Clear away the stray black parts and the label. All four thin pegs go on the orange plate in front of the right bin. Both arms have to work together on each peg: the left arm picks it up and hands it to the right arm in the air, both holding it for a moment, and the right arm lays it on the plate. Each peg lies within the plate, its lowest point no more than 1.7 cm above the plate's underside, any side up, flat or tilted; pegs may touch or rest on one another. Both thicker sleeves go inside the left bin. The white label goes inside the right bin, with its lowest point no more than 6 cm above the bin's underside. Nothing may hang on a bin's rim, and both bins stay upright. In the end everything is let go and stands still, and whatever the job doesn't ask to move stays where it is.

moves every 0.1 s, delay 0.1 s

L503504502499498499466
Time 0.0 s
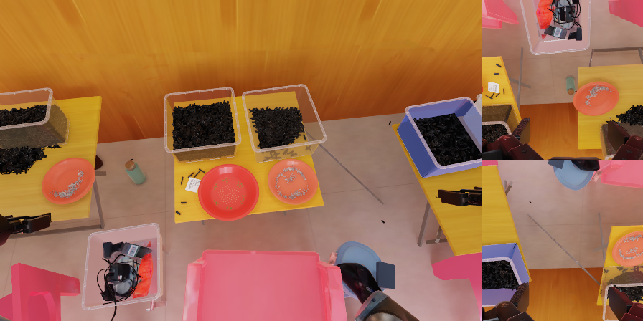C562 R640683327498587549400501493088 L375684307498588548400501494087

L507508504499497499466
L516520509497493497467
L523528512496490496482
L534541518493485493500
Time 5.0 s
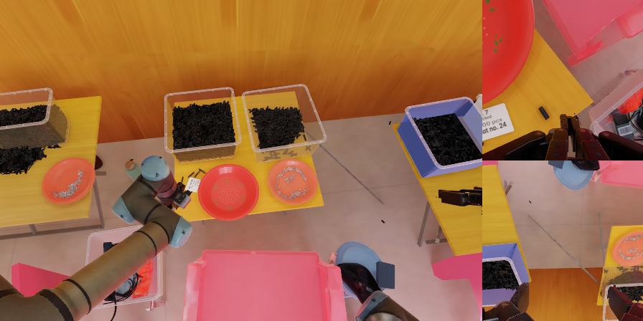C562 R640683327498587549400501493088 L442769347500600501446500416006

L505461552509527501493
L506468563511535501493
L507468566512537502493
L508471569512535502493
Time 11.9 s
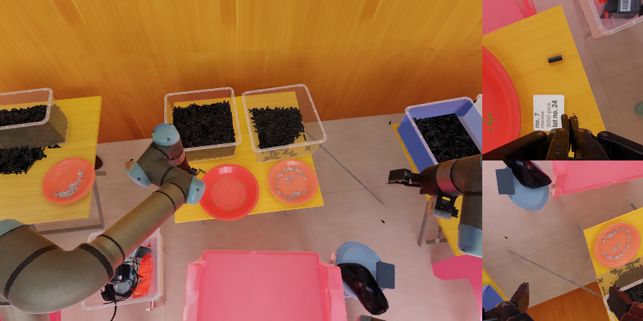C562 R613698338493595529405485527088 L449772374501600501404501529004

R434535526483525514500 L563488499504542495496
R434535526482526515500 L567488498505545495496
R434535526482526515500 L567488498505546495496
R433535526482526515500 L566488497505544496496
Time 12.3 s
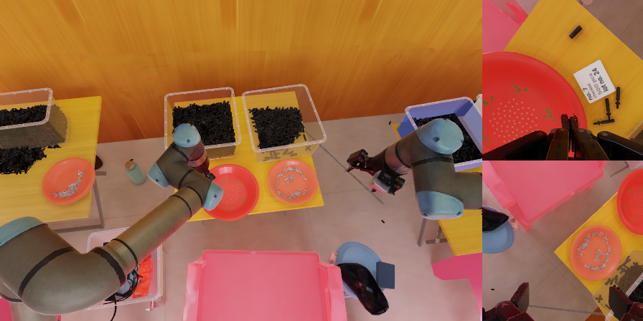C562 R589711348481598512423478560088 L472768373509600504433503574004

R433535526483526515500 L564489497504542496496
R433535527483526514500 L553491497503535497496
R434535527483525514500 L545493498503529497496
R433535526483524514500 L530495498502518498496
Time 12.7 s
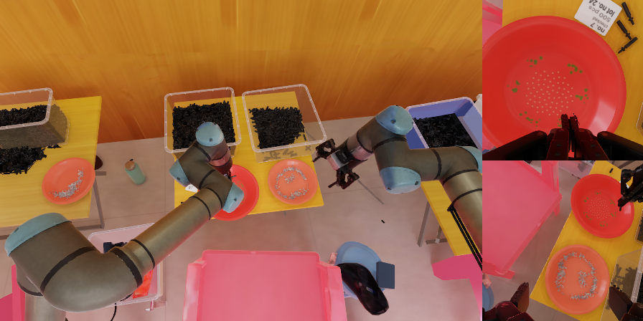C562 R565724358465594500452482586088 L493764372515599502478501597004

R434535526484524514500 L520496498501512498496
R433536524486521512500 L509497499500505499496
R434538522488518510500 L505499500
R434541516492512507460
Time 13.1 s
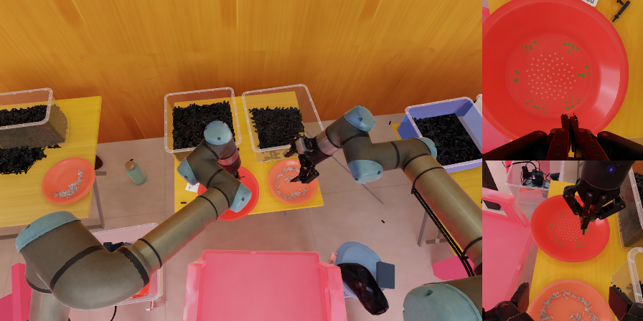C562 R540737368449586495482494598088 L500763372517598501492500600004

R435544512494508505460
R442542505497504502460 L501499500
R449538503498502501460 L501499500
R466526500500500500471
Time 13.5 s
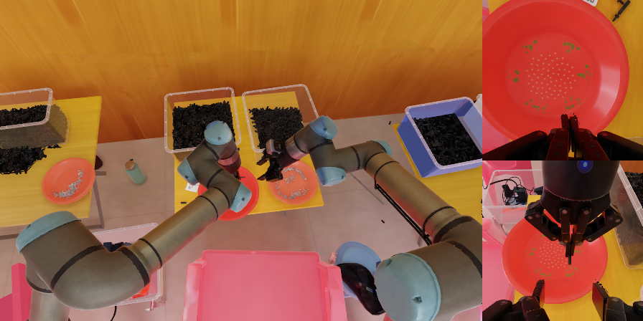C562 R516753372443582495492501600046 L500764372517598501492500600004

R477519501500500500481
R491508500
R495504501
hold
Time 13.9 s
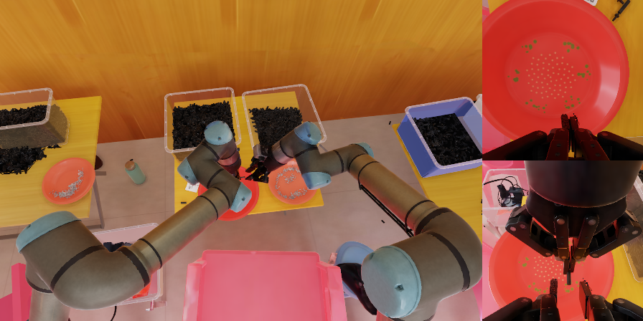C562 R510758372443582495492501600027 L500763372518598501492500600004

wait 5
R497507500500500500492
R494514500500500500492
R492517500500500500493
R492516500
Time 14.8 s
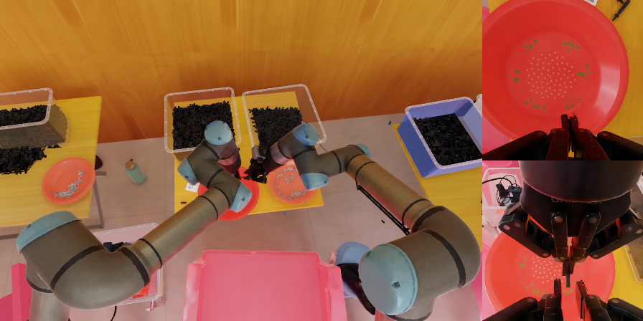C562 R508761372443582495492500600019 L500763372518598501492500600004

R495510500
R497505500
R499501500500500500481
R499501500500500500481
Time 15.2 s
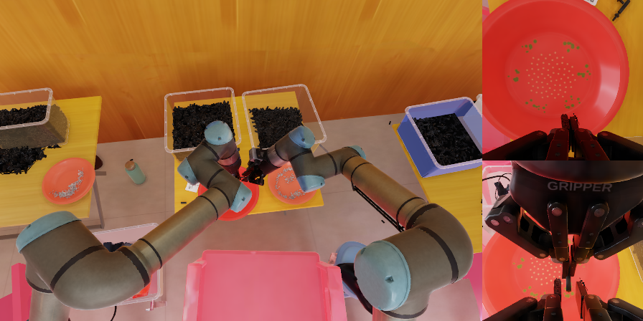C562 R507764372443582495492501600019 L500763372518598501492500600004

R500500500500500500482
hold
hold
hold
L500499500500500500521
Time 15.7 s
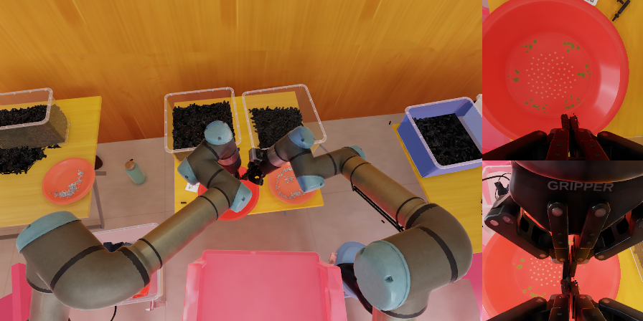C562 R507765372443582495492501600004 L500763372517598501492500600004

L500499500500500500521
L493497499500500500521
L486495499500500500510
R507501500 L469498502501495498529
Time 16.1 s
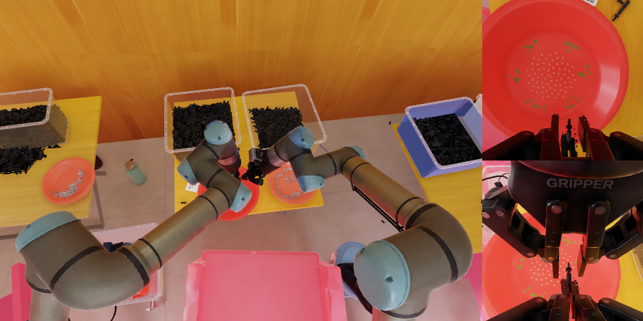C562 R507765372443582495492501600004 L499763371518598501492500600025

R515503500 L458502505502490495529
R535506500 L444513511504481489529
R550509500501500499496 L438521516505476486520
R568514499501500496496 L440524517504475486508
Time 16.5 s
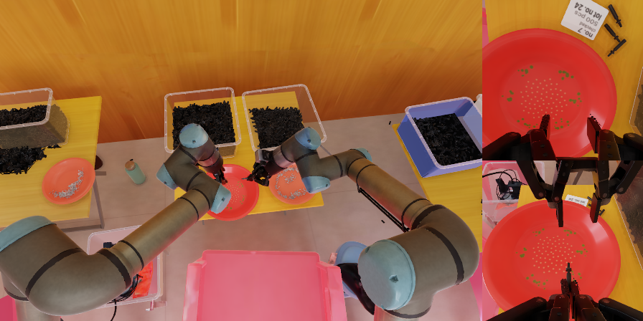C562 R515766372443582495492501600004 L483765374526596508477499597049

R575519499501500492496 L447520515504478488500
R571520499501500490496 L464513509503485491500
R562520499501500489496 L475509506502490494500
R543514499501500491496 L490504503500496498500
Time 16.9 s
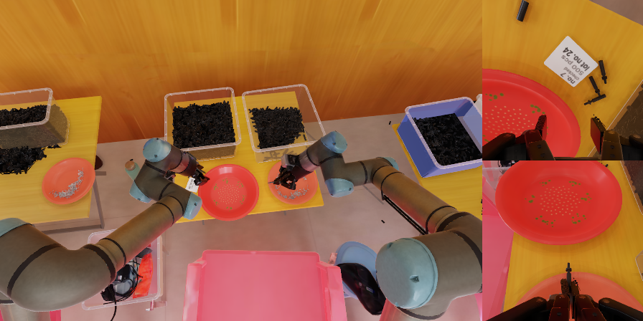C562 R540773371452587496492501600004 L466772379536591520453500588053

R529510500500500494496 L494503501
R512504500 L498503500
R505502500 L499502500
L499502500
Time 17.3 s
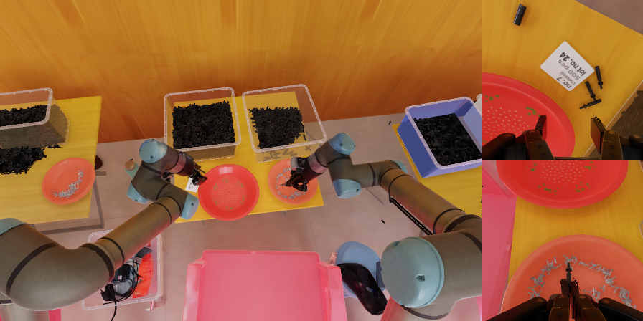C562 R550776371458591496492501600004 L465772380537591521451500587053

L499502500
L499502500
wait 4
R501504500 L500500500499496499473
R502508500 L500500500498491499473
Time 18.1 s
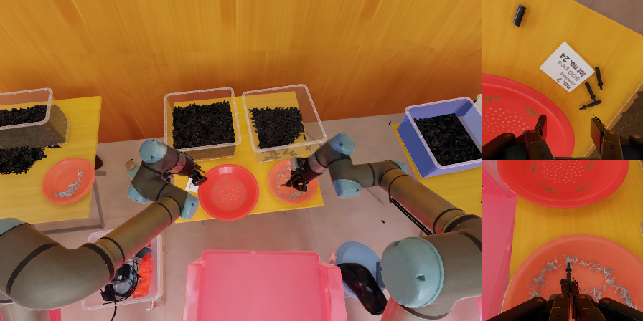C562 R550776371458591496492501600004 L465772380537591520450500587053

R502515501 L500501501495480497474
R503518500 L501500502493471496489
R502517500 L501499503490462494500
R501512500 L501498503489458494500
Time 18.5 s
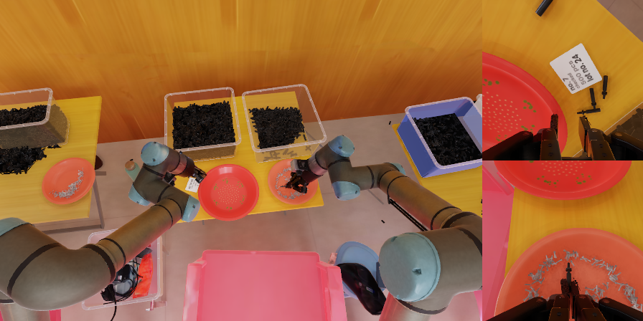C562 R551781371458591496492501600004 L464773380534591524429508569026

R500506500500500500514 L501498503488455494500
R500503500500500500512 L501498502488453494500
R500501500500500500512 L502498503488452494500
L502498503488452494500
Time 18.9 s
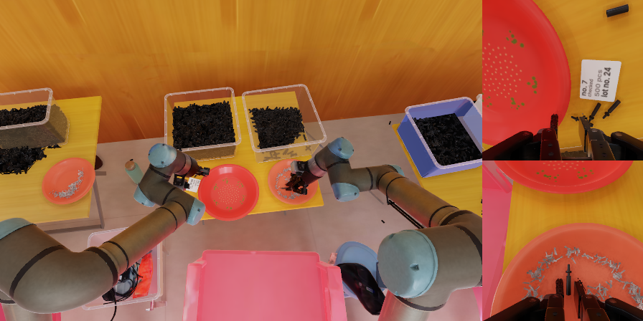C562 R551783371458591496492501600016 L464774381525593527404521516026

L502498503488453494500
L501500502488453494500
L501500503489455494500
L502500503489456494500
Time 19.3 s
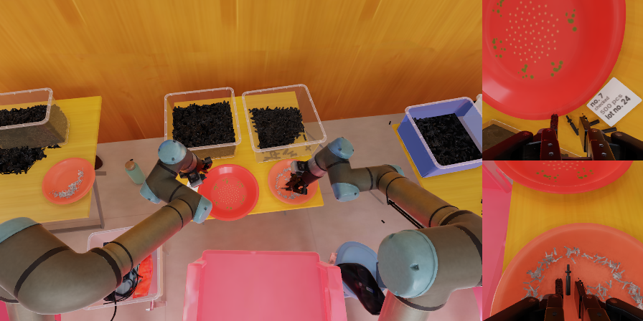C562 R551783371458591496492501600016 L464773382516596524415526455026

L502501503491464495500
L501502502492470496500
L499512503496483497486
L498521505498492498486
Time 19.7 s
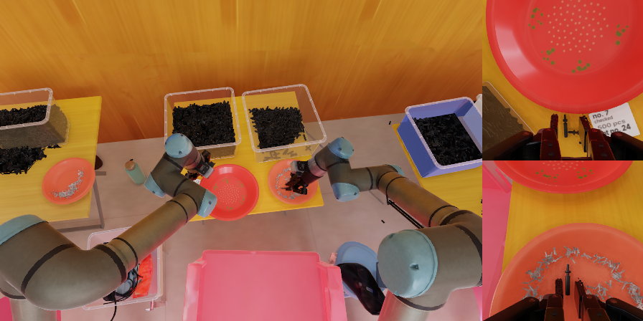C562 R551783371458591496492501600016 L465774383512597520445523420026

L499524507500499499486
L500521507
L501514509
L499510509
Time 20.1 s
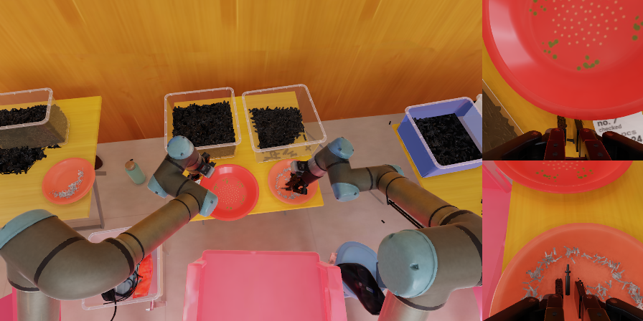C562 R551783371458591496492501600016 L464782385512597519448523417012

L499505507
L500502503
hold
hold
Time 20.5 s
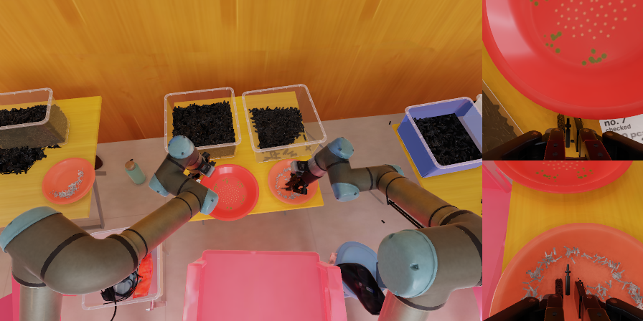C562 R551783371458591496492501600016 L464784387512597519448523417012

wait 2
L500500500500500500487
L500501500500500500487
L500501500500500500487
L500501500500500500495
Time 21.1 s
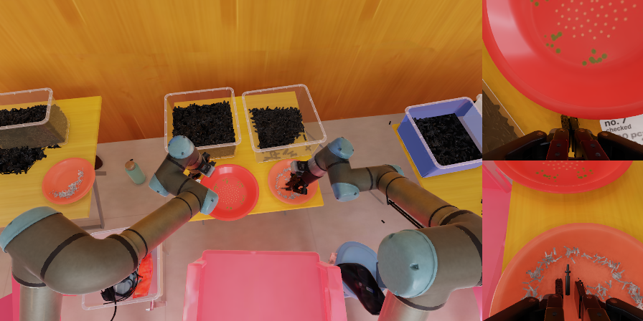C562 R551783371458591496492501600016 L464784387512597519448523418004

L500501500499500501495
L500501500499500500495
hold
hold
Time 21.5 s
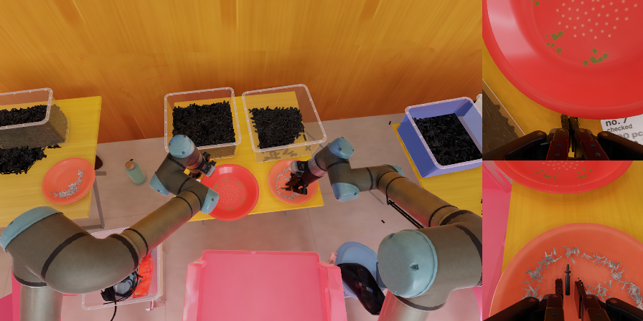C562 R551783371458591496492501600016 L464784388512597519448522417004

hold
hold
R500493499 L499497494
R500486499 L499494490
R496470500 L500480486
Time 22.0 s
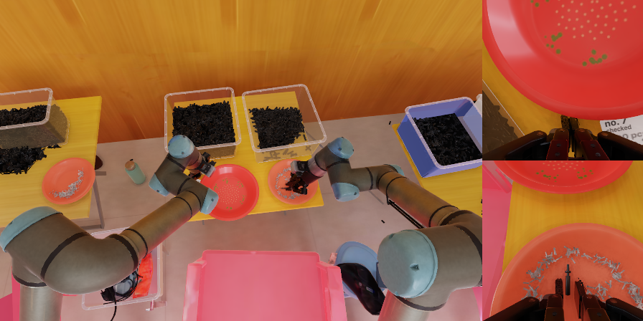C562 R551782371458591496492501600016 L464784386512598518448522417004

R491458501 L501467488
R471458501500500504511 L506465491501504501495
R454466500500500506511 L510472494502508501495
R435475500499500509510 L517482495503520502495
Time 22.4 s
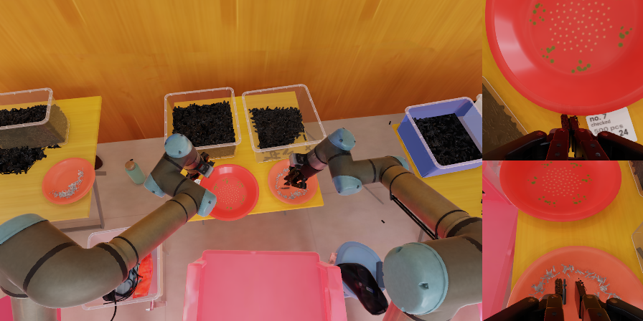C562 R545769371456590496492501600022 L465775382512598518446522419004

R428479500499500509500 L520487495504529502495
R431483500499500508500 L524491494505539503495
R440484500499500507500 L525490494506543504495
R459489500499500505500 L526489494506547504495
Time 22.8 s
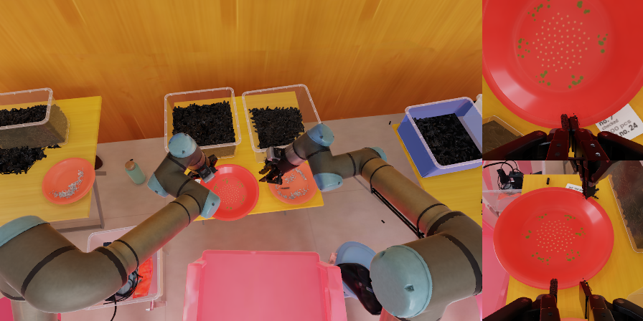C562 R521761372446584495492500600027 L471772380516597517419523446004

R472493500500500504500 L526490494506549505495
R488497500 L525491494506551504495
R494499499 L525493494506552505495
R499500499 L525493494506553505495
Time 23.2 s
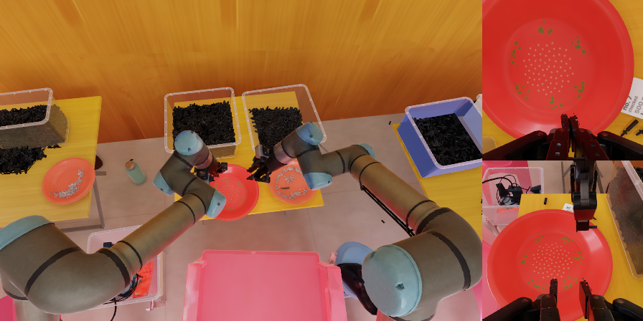C562 R511759373443582496492500600027 L480769378520597513402519507004

L525493493506552505495
L525493493506551504495
L525493493506550504495
L525493493506548504495
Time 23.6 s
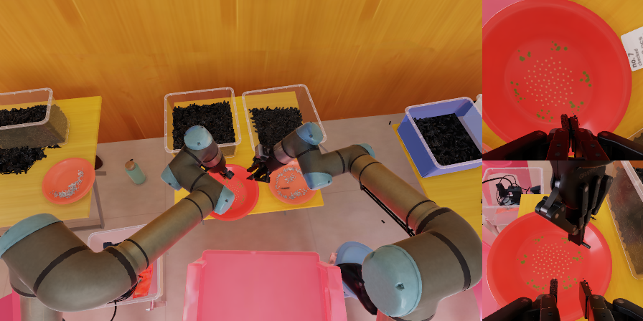C562 R511759373443582496492500600027 L489766375521598507427511567004

L524493493506546504495
L523494494505539504495
L521494495504534503495
L516496496503523503495
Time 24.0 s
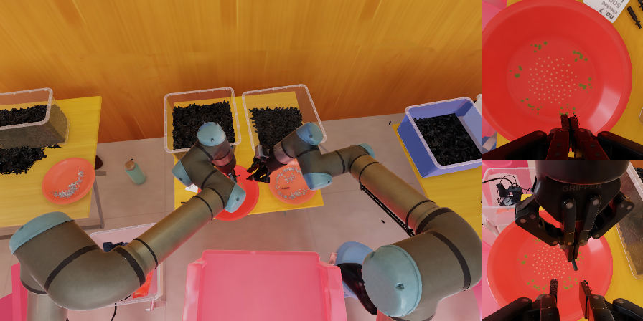C562 R511759372443582495492500600027 L497764372519598502474503596004

L511496497502516501495
L505498498501506501495
L503498500
hold
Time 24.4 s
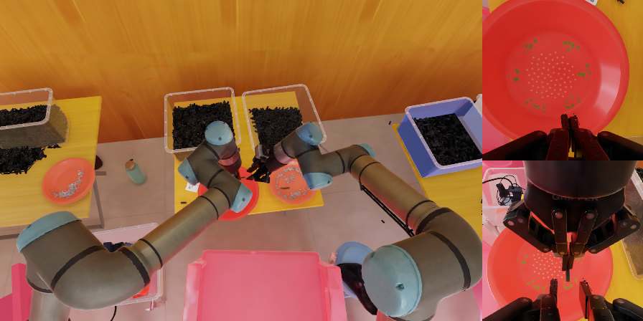C562 R511759372443582495492500600027 L500764371517599501492500600004

L502499500
hold
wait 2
R498503500499500500492
R495506500499500500492
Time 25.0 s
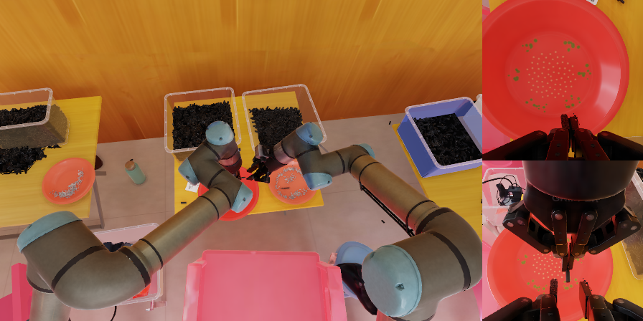C562 R511759372443582495492500600027 L500764371517599501492500600004

R492511500500500500493
R490512500
R492512500
R493510500
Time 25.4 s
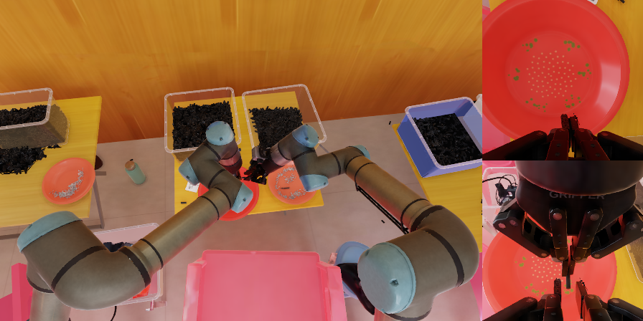C562 R508763372443582495492500600019 L501763371517599501492500600004

R496505501
R498503501
R500500501500500500481
R500501501500500500481
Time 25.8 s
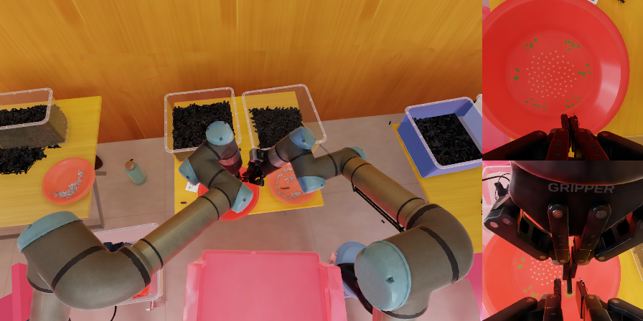C562 R507765372443582495492501600019 L501763371517599501492500600004

R500500501500500500482
R500500501500500500495
R500500501500500500495
R500500501500500500495
L499499501500500500520
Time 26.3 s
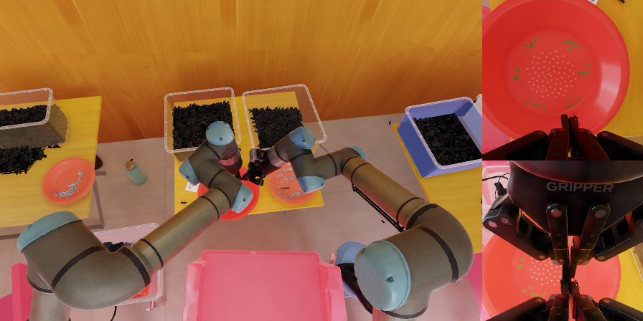C562 R507765372443582495492501600005 L501763371517599501492500600004

L499499500500500500520
L493497500500500500520
L486495499500500500510
R508501502 L469498499499494501529
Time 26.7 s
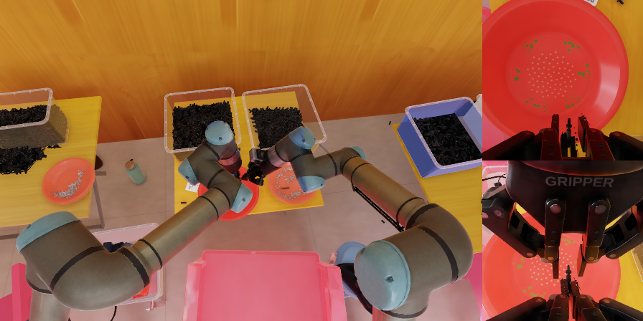C562 R507765372443582495492501600005 L499763371517599502492500600024

R515503503 L457502500498489502529
R536507506500500499495 L441512503497477505529
R550508508 L433519505497471506517
R568513511501500495495 L427525506496465507505
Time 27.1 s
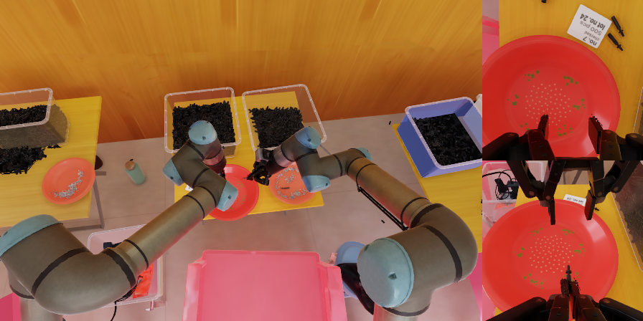C562 R515767373443582495492501600005 L483765372513599502473502596051

R575517512501500493495 L426525507496464507500
R572518512502500489495 L436522506496468507500
R564518511501500489495 L445519504497473506500
R543513507501500491495 L464514502498483504500
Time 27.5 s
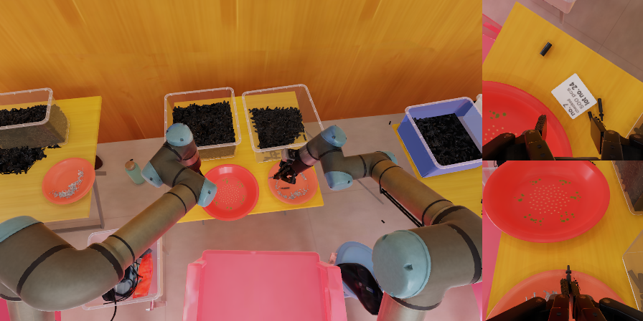C562 R541773377452587496492501600005 L458772375503600501435501576053

R530509505501500494495 L474512501498489503500
R512503502 L489506500499496501500
R505500502 L494504499
L499502499
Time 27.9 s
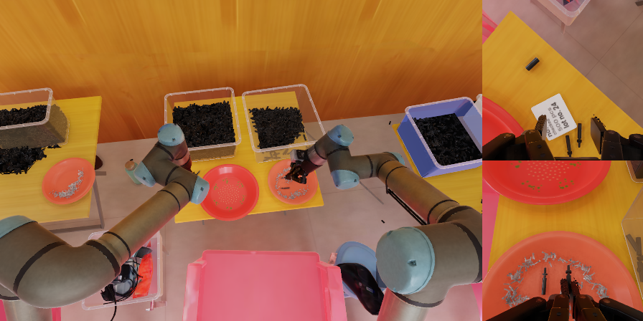C562 R550777379458591496492501600005 L449775376500600500426500567053

hold
hold
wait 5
R500504499 L499506503500500501460
R500508499 L499512507500500501460
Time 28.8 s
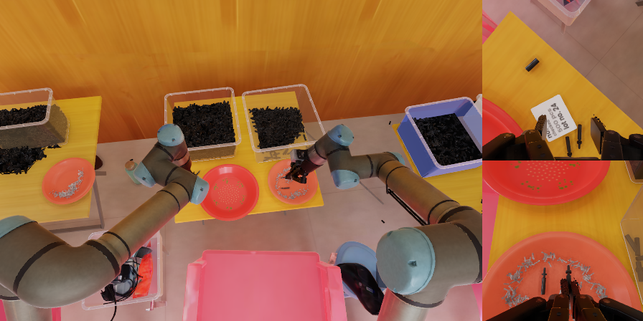C562 R551776379458591497492500600005 L449776375500600500426500567053

R500515499 L498517513500500500460
R500520499 L498517516500500499474
R500518499 L498515511500500500490
R500513499 L500513506
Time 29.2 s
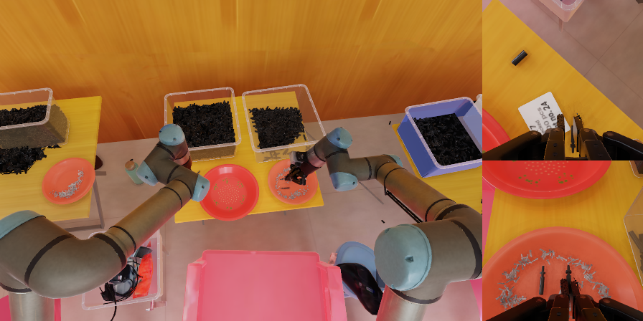C562 R550781379458591497492500600005 L448782379500600499426500567013

R500507499499500500514 L500507502
R500504499499500500511 L501505501
R500502499499500500511
hold
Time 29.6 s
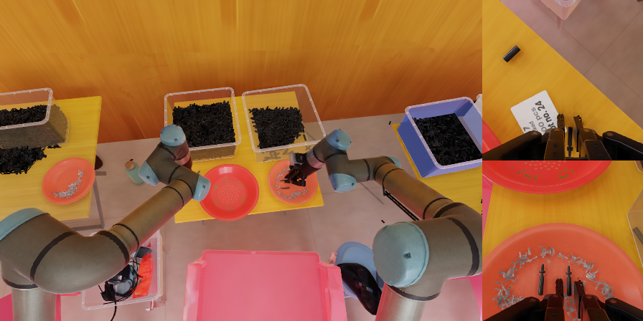C562 R551783379458591496492500600016 L448784380500600500426500567013

hold
hold
R500502499
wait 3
L499500501500500500486
L498500502500500500486
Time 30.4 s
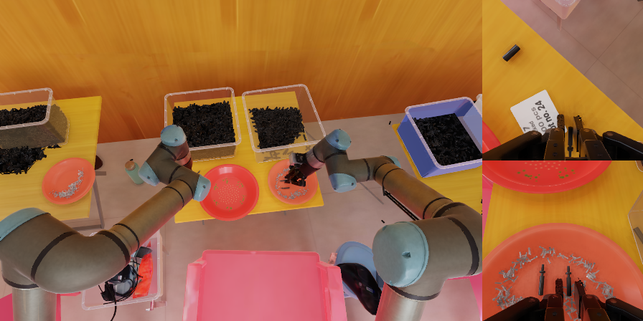C562 R550783379458591496492501600016 L448784380500600500426500567013

L499500501500500500487
hold
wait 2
R500493500 L500496496
R500486500 L501492490
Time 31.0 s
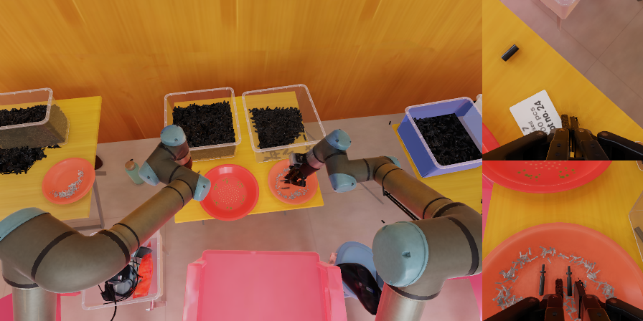C562 R550783378458591496492501600016 L448785380500600500426500567004

R496469500 L502478486
R492457500501500501500 L503466486
R471457497500500504511 L509465491501503499496
R455465493500500506511 L515472494501505498496
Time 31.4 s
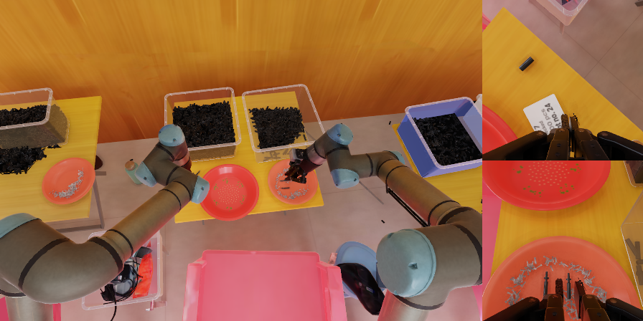C562 R548773378457590496492501600016 L449777376500600500426500567004

R436473489500500508511 L533482496502513497496
R430477488500500509500 L546485497502518496496
R432479489500500509500 L563487497503526494496
R441484490499500507500 L570486498503529493496
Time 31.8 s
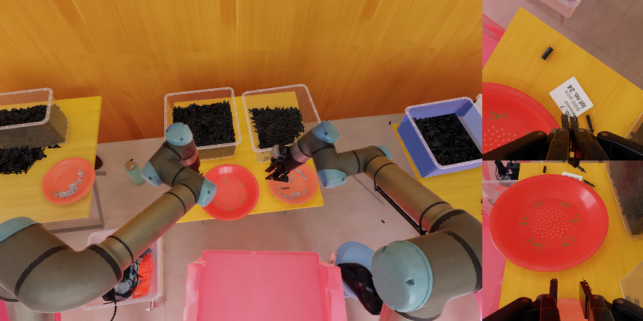C562 R523762374447585495492500600027 L464770374505600501442502581004

R460488493499500505500 L574487497504532493496
R473492496500500503500 L573487497504531494496
R489496499 L563489497503527494496
R494498500 L554490497502522495496
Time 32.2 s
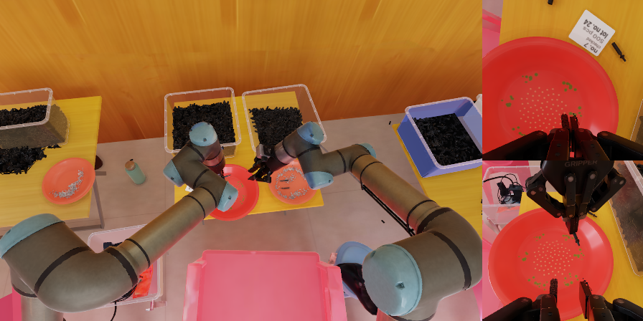C562 R512759372443582495492501600027 L487766372513599502473501596004

L535494498501514497496
L524496498501510498496
L510498499501504499496
L505499500
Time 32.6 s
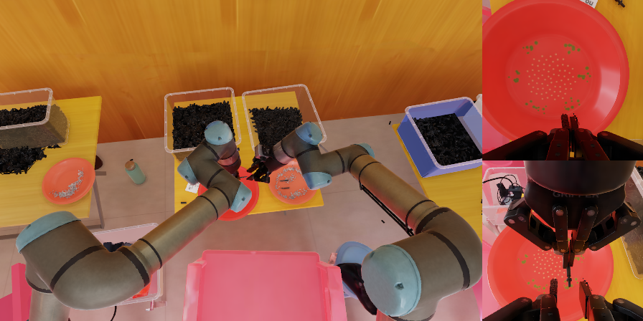C562 R511759372443582495492501600027 L500763371517599501491500600004

hold
hold
hold
R497506499500500500492
R493513499500500500492
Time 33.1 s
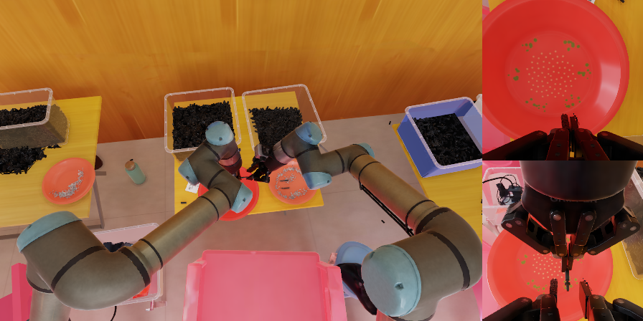C562 R511759373443582495492500600027 L500763371517598502492500600004

R490516499500500500492
R491515498
R494509499
R497505499
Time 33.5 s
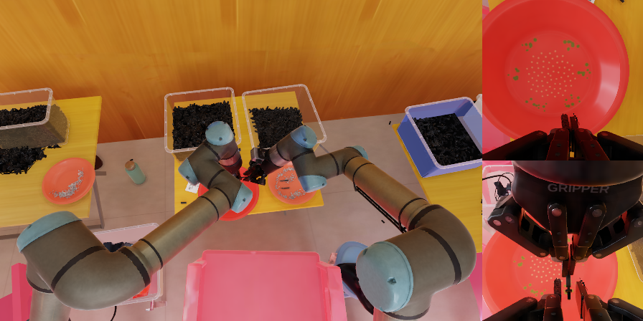C562 R508764372443582495492500600019 L501763372517598502492500600004

R500502500499500500481
R500501500500500500481
R500501500500500500482
hold
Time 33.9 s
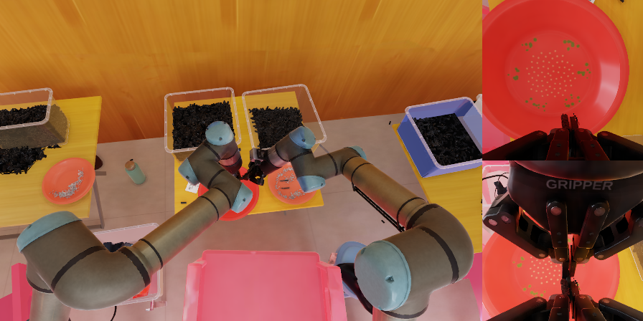C562 R507765372443582495492500600004 L501763372517598502492500600004

hold
hold
L499500499499500500521
L499499499499500500521
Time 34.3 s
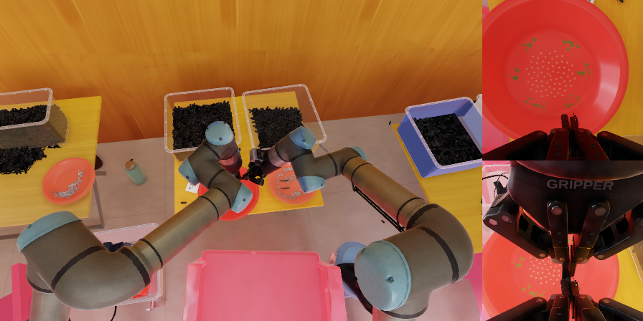C562 R507765372443582495492500600004 L501763372517598502492500600004

L493497499500500500521
L486496499500500500510
R507501500 L469498499500503502540
R514502500 L456501499500505503540
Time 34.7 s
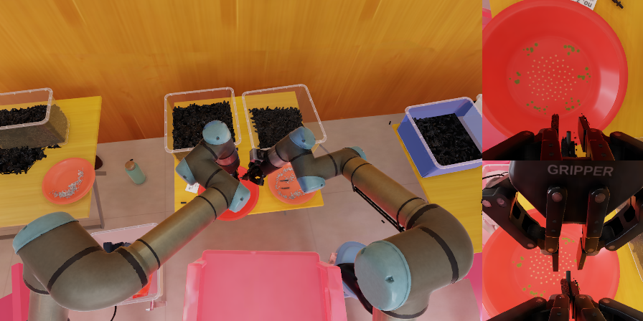C562 R507765372443582495492500600004 L497762371517598501492500600025

R532503500 L439512500501510506540
R545503500 L432519501501512507538
R563507501500500499496 L427525503501514508526
R571509501500499497496 L427525503501514508514
